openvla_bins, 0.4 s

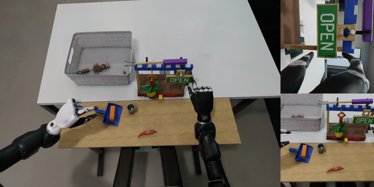R 215 -43 773, -25 -76 60, -6 -60 -79, 56, tips 2 80 169, 2 151 186, -10 96 122, -27 101 119, -48 106 117. L -166 67 661, 91 -15 39, 24 -58 -78, 44, tips -5 95 166, -3 156 173, 7 109 114, 24 112 115, 42 111 114. Camera 862, -4 -45 -89

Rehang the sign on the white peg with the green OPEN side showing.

144 158 110 128 127 129 181 128 127 128 128 130 128 128 128 128 128 128 128 128 128 128 128 128 128 128 128 128 129 128 128 128 128 128 128 128 128 128 128 128 128 128 128 128
